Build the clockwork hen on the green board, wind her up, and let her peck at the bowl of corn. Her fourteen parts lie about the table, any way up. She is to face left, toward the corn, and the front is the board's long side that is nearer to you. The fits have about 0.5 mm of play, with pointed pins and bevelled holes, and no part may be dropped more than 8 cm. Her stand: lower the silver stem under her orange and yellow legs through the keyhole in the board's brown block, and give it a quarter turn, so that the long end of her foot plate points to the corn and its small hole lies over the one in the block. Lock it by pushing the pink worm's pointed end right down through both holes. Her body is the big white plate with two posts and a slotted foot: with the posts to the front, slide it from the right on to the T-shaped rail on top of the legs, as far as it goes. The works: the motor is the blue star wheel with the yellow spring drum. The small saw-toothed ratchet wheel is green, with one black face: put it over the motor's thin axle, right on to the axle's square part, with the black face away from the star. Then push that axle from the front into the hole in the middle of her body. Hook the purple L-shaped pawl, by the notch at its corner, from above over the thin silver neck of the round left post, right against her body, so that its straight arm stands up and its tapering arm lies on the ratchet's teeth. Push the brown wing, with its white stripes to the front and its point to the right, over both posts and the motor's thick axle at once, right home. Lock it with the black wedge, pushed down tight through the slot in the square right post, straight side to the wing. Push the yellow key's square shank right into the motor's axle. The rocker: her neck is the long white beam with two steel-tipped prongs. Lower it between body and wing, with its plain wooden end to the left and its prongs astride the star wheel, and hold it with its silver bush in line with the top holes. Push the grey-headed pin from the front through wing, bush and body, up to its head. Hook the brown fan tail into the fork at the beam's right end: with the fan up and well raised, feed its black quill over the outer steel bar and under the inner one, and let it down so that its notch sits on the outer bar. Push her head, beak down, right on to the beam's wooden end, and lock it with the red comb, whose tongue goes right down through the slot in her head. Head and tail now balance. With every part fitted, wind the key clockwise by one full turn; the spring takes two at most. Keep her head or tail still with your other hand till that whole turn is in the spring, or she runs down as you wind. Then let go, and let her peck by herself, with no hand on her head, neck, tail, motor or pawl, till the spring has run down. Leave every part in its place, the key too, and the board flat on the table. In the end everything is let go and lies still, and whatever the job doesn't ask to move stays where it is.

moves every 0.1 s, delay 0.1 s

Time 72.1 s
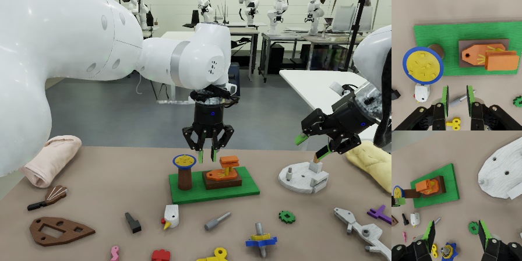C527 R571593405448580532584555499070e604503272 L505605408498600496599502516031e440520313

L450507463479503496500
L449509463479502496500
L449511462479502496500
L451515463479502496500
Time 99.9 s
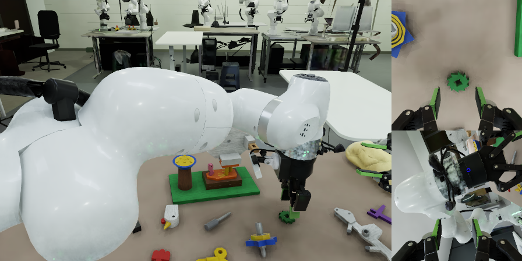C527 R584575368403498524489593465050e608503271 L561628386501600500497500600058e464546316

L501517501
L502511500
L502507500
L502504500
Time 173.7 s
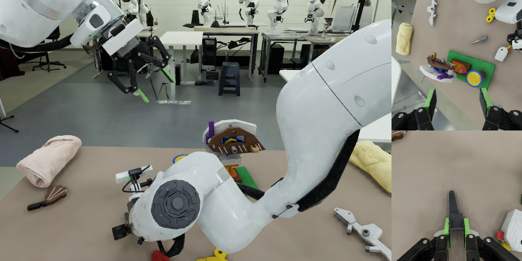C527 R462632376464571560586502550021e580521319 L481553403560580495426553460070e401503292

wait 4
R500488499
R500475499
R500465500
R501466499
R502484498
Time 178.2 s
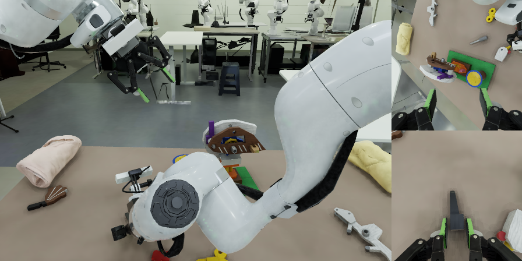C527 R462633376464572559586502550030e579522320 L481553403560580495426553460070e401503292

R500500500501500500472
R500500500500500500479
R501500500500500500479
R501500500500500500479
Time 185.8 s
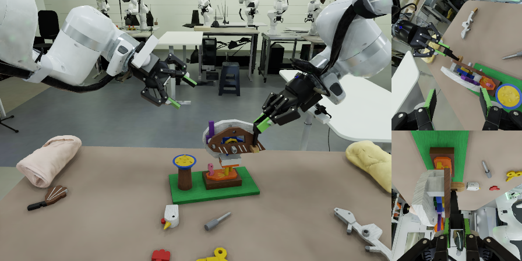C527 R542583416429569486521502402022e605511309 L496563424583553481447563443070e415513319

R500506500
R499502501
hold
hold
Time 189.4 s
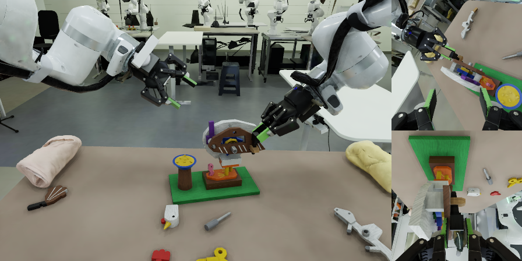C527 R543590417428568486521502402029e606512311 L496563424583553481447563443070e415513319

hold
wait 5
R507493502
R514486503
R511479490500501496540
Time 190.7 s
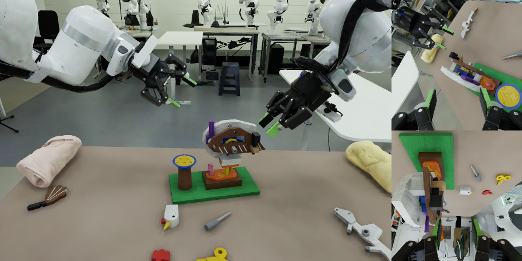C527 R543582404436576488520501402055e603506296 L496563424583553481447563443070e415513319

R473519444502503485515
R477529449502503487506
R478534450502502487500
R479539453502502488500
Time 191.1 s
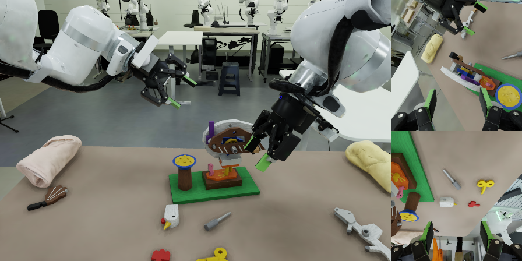C527 R532591380453588491517499401075e597503274 L496563424583553481447563443070e415513319

R479541456503503488500
R481546459503503489500
R482548460503502490500
R483548471502502493500
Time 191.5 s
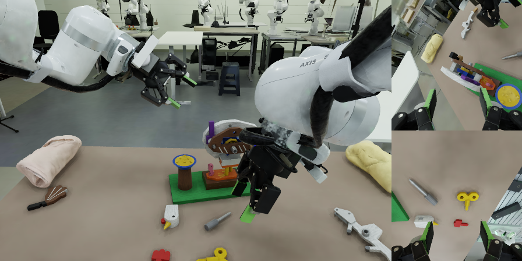C527 R523609360468595495514499401075e594504264 L496563424583553481447563443070e415513319

R484548481502502495500
R487539493
R490528500
R495511503
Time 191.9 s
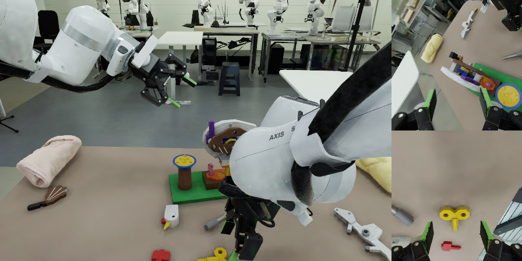C527 R518627353473596497512500401075e592504268 L496563424583553481447563443070e415513319

R497503501
R499498501
R499498501
hold
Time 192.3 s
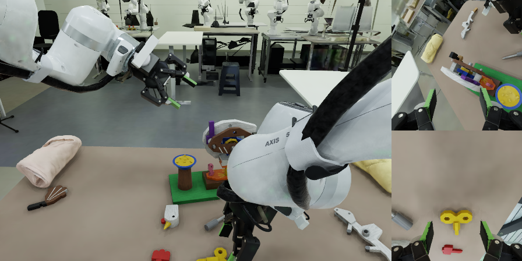C527 R517629353473596497512500401075e592504271 L496563424583553481447563443070e415513319

hold
hold
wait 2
R498507500
R496513499
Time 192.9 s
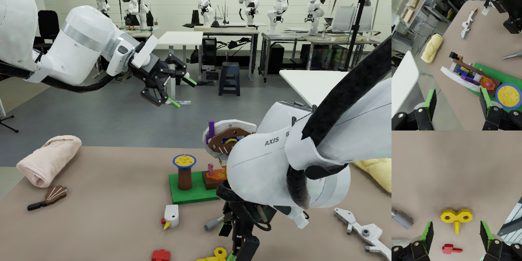C527 R517628353473596497512500401075e592504272 L496563424583553481447563443070e415513319

R495517500
R496515501
R497510501
R498508500
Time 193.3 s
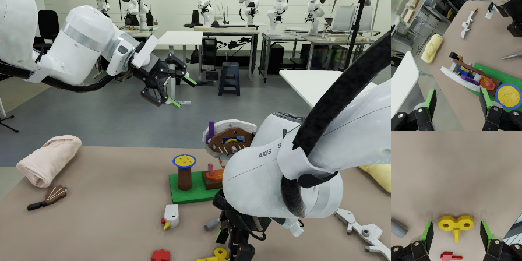C527 R515634353473596497512500401075e591504277 L496563424583553481447563443070e415513319

R499505500
R500502501
R500501501500500500460
R500500500500500500460
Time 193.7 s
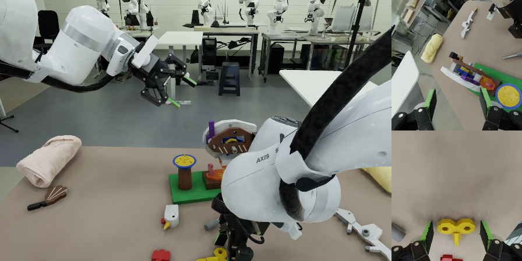C527 R515636353474596497512500401074e591504279 L496563424583553481447563443070e415513319

R499501500500500500460
R499501500500500500460
R500501500500500500460
R500501500500500500460
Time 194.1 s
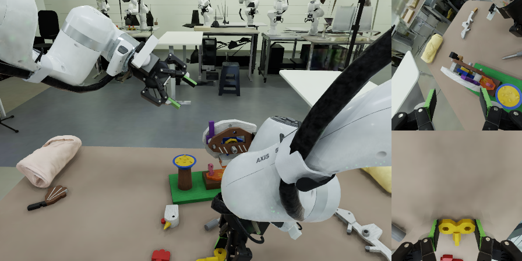C527 R515635353474596497512500401058e591504279 L496563424583553481447563443070e415513319

R500501500500500500460
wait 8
R500488500
R500475500
R500466499
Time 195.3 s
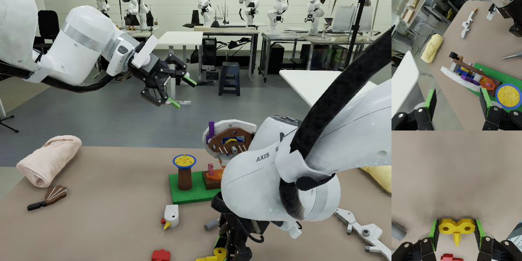C527 R515633353474596497512500401058e591504277 L496563424583553481447563443070e415513319

R500467498
R500484498
R501494500
hold
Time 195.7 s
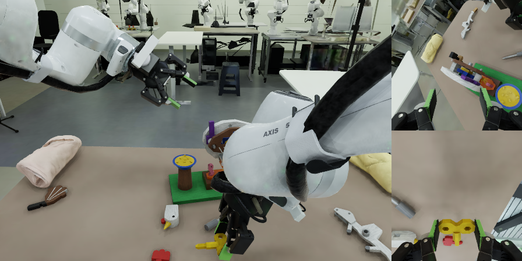C527 R515624353474596497512500401058e592504269 L496563424583553481447563443070e415513319

hold
hold
hold
hold
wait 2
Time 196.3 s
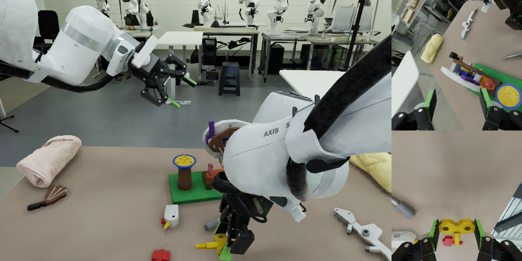C527 R515624353474596497512500401058e592504269 L496563424583553481447563443070e415513319

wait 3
R502496504499505502490
R504491509497511505490
R507484516495519509490
R509481520493524511490
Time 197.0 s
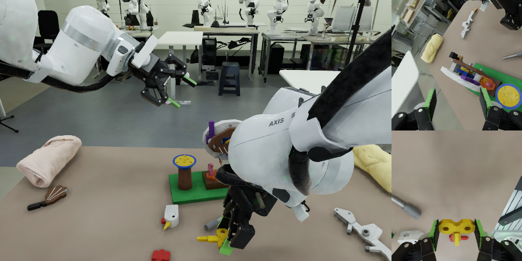C527 R516621356468595498499497400058e593504267 L496563424583553481447563443070e415513319

R510480523491526513490
R510480523489527514490
R511481525487527515490
R510482525486526515490
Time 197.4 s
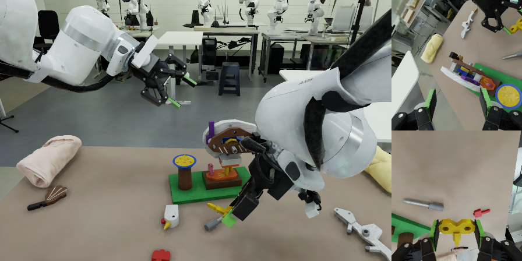C527 R520612366450586501462479410058e595504266 L496563424583553481447563443070e415513319

R510484525485524515490
R509486525484523515490
R510488526482523516490
R510488526481522516490
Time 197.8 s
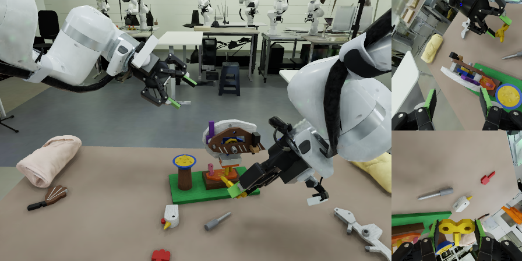C527 R525605376432573505441449437058e596503270 L496563424583553481447563443070e415513319

R510490525480520516490
R509491526479519516490
R508494525481515514490
R506496525484512512490
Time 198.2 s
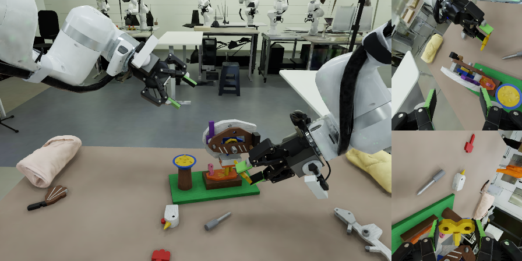C527 R529601386418557508443422475058e598503278 L496563424583553481447563443070e415513319

R500498523491506506490
R497500521498502501490
R496501512
R499502504
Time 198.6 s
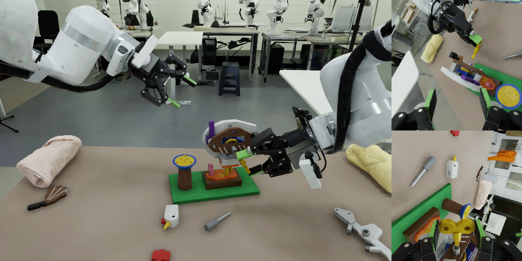C527 R530600395414551509448415488058e600504286 L496563424583553481447563443070e415513319

R501502499
hold
hold
R500502504
R498502508500500499490
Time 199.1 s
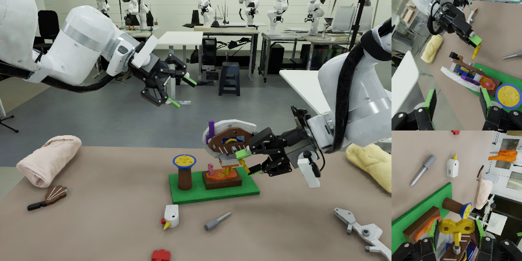C527 R530600395415552509448416488058e600504287 L496563424583553481447563443070e415513319

R497502510
R497501510
R498501508
R498500508
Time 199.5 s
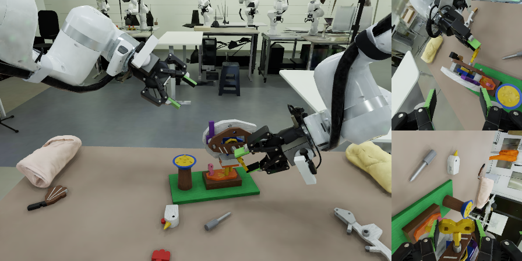C527 R529600398415552509447416488058e600504290 L496563424583553481447563443070e415513319

R499501505
R499501503
hold
hold
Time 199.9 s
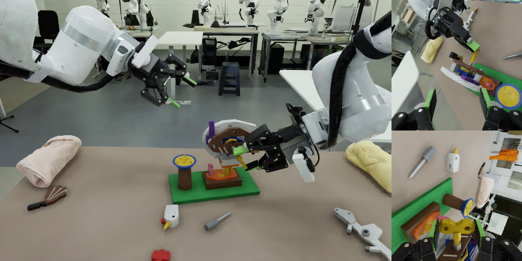C527 R529600400415552509447416488058e600505292 L496563424583553481447563443070e415513319

R499501505500499499490
R498500509
R498500511500499498490
R498501510
R498500506
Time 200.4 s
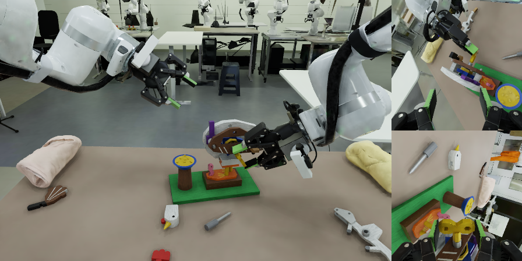C527 R528600403416554508446417487058e600505294 L496563424583553481447563443070e415513319

R499500503
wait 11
R500500501
R500500500
R500500500500500500514
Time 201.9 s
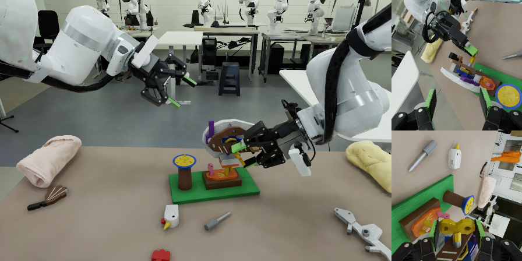C527 R528600404416554508445417487058e600506295 L496563424583553481447563443070e415513319

R500500500500500500508
R500500500500500500508
hold
R500500498
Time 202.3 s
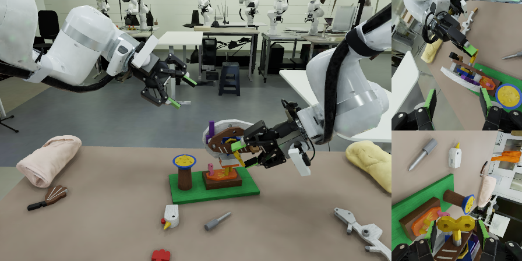C527 R528600404416554508445417487065e600506295 L496563424583553481447563443070e415513319

R500500498
hold
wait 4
R508495499
R516490498
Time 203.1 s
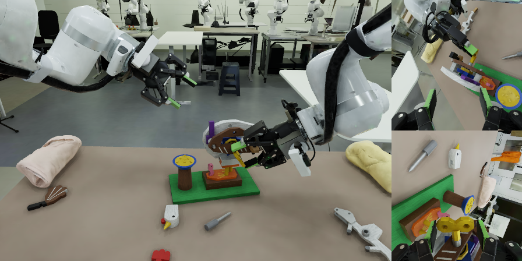C527 R528600404416554508445417487065e600505294 L496563424583553481447563443070e415513319

R527486493504495496471
R530487489508490493471
R530493484513483489474
R529499481517478487484
